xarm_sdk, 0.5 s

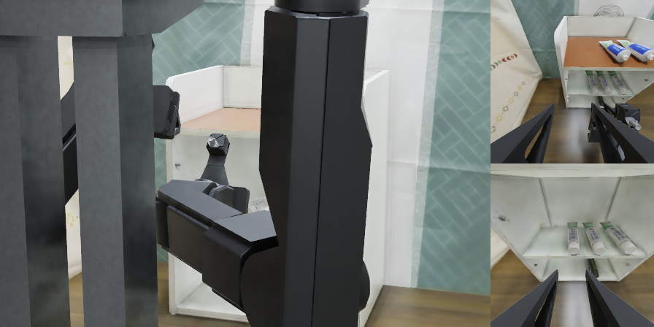R 410 28 203, 94 1 -33, 1 -100 0, 41. L 346 119 343, 91 1 -42, 1 -100 0, 59. Camera -768 -379 532, 93 30 -20, 31 -95 0
right.set_servo_cartesian([410.3, 28.4, 203.5, -179.7, -70.8, 0.1])
right.set_gripper_position(352)
left.set_servo_cartesian([346.4, 119.2, 343.3, 179.4, -65.1, 1.4])
left.set_gripper_position(498)

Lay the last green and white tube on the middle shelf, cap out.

right.set_servo_cartesian([396.5, 25.4, 205.2, -179.0, -71.0, -0.4])
right.set_gripper_position(360)
left.set_servo_cartesian([346.4, 119.4, 343.2, 179.2, -65.2, 1.5])
left.set_gripper_position(512)
